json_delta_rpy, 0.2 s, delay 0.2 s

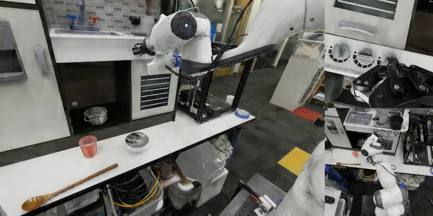R 715 136 462, 91 -21 -35, 15 97 -20, 10. Camera 91 537 585, 66 -58 -48, -63 -77 8

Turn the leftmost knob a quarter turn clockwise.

{"arm": {"position": {"x": -2.4, "y": -0.1, "z": -1.4}, "rotation": {"roll": 0.2, "pitch": -0.1, "yaw": 0.0}, "grip": 0.38}}
